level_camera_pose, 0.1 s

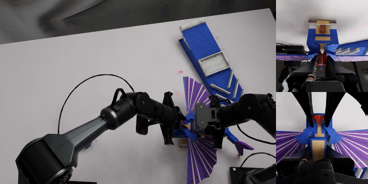R 135 714 194, -43 90 2, 8 1 100, 31. L 72 693 200, 62 78 -4, 5 1 100, 21. Camera 843, -9 91 41, 99 10 0
R534679298457590502508501600031 L518673300562578496505501600021

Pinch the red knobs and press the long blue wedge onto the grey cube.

R533678298457590503508500600000 L518673300562578496505501600020
